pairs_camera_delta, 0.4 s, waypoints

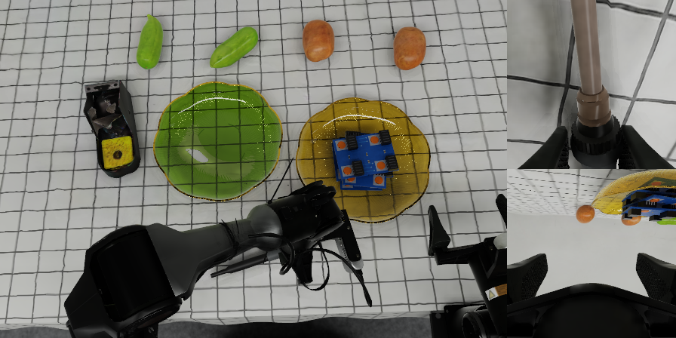R 336 62 736, -11 -81 57, -98 17 5, 100. L 59 142 828, -12 40 91, 23 90 -36, 26. Camera 861, -5 -34 -94

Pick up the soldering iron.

R: position x=+0 y=+0 z=+0 | L: position x=+13 y=+0 z=+9 rotation rx=+1.4 ry=+2.8 rz=+5.4 grip=-26
